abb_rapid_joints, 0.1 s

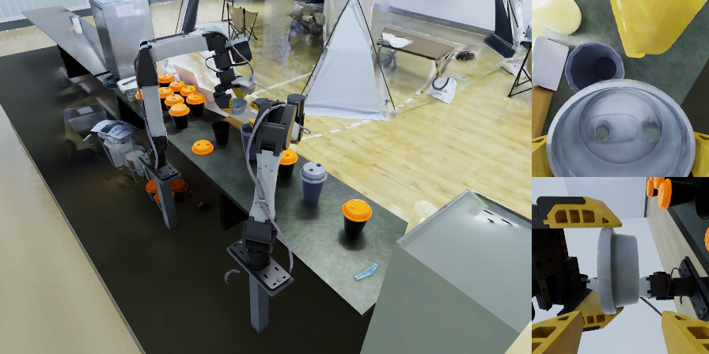R joints 34 113 70 40 -76 88, 289 80 226, -34 94 0, -3 -1 -100, 53. L joints -25 92 100 -86 10 38, 269 152 237, 11 -23 -97, -90 -44 0, 88. Camera -426 -849 852, 51 60 -62, 77 -64 0
T_ROB_R: MoveAbsJ [34.3,113.3,69.8,40.0,-75.7,88.2], vmax, fine, tool0;
T_ROB_R: g_MoveTo 53.4;
T_ROB_L: MoveAbsJ [-25.5,92.0,99.5,-86.4,9.7,38.0], vmax, fine, tool0;
T_ROB_L: g_MoveTo 88.1;

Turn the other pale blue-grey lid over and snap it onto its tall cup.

T_ROB_R: MoveAbsJ [38.0,114.9,72.4,40.1,-69.5,89.2], vmax, fine, tool0;
T_ROB_R: g_MoveTo 47.2;
T_ROB_L: g_MoveTo 84.7;
